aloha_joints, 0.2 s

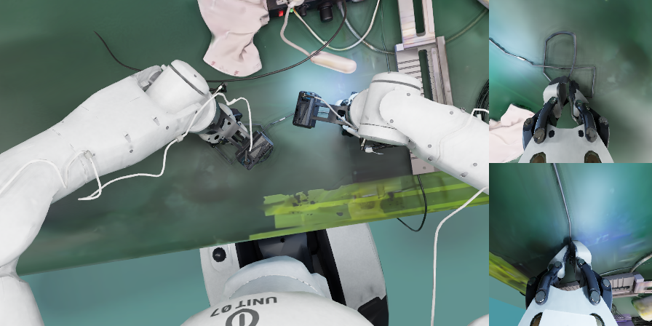R joints -60 -36 38 -108 -45 -18 73, 315 -227 10, 6 13 -99, 90 -44 0, 2. L joints -5 -84 43 -72 69 -44 16, 330 14 36, -32 -23 -92, -56 83 -1, 2. Camera 295 -79 857, -3 11 -99, -25 -96 -9
[-0.092, -1.467, 0.754, -1.264, 1.205, -0.772, 0.287, 0.02, -1.046, -0.622, 0.658, -1.886, -0.786, -0.309, 1.269, 0.01]

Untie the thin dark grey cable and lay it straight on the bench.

[-0.055, -1.452, 0.775, -1.116, 1.299, -0.770, 0.618, 0.00, -1.000, -0.601, 0.598, -1.892, -0.766, -0.284, 1.249, 0.00]
